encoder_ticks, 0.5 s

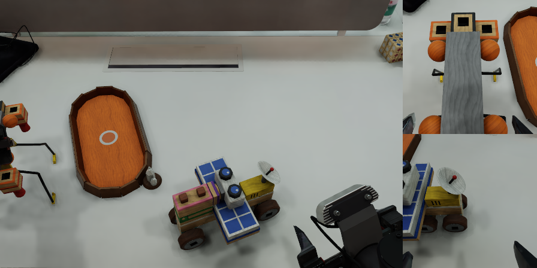R joints 39 36 29 -22 17 0, 237 -178 167, 83 29 -48, 39 -91 12, 85. L joints 15 72 64 -35 2 2, 358 391 199, 68 15 -72, 22 -98 0, 80. Camera -1 3 698, 61 1 -79, 0 -100 -2
2491,2455,2378,1795,2238,2045,85,2223,2872,2780,1645,2068,2067,80

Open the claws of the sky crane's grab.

2491,2455,2378,1795,2238,2045,86,2220,2927,2768,1712,2064,2066,80
